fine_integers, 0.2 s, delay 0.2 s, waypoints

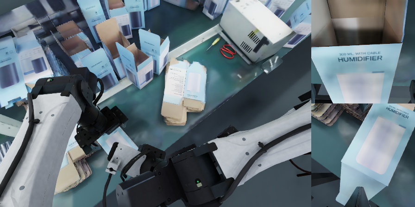R 135 49 138, 46 33 -82, 59 -81 0, 0. L 253 69 105, -20 -3 -98, 13 -99 0, 98. Camera 94 5 596, 31 -22 -93, -58 -81 0
13534,4919,13797,-26976,-8720,-8400,0,25284,6906,10503,31046,1987,-3188,9820

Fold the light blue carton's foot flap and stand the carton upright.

13567,5127,13092,-27114,-8701,-8395,0,23756,7256,7778,31079,2129,-3377,9820
